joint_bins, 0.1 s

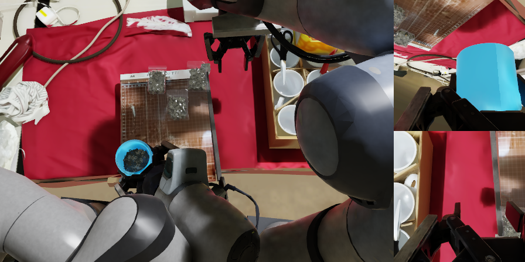R joints 9 9 12 -120 2 107 10, 417 -74 175, -40 -8 -91, -18 98 -1, 61. L joints -26 -77 -68 -167 -16 96 -95, 145 117 236, 46 59 -66, -78 63 2, 72. Camera -1 -26 907, 31 3 -95, 10 -100 0

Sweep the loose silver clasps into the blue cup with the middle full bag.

128 128 128 128 128 128 128 177 137 130 128 128 129 133 131 91
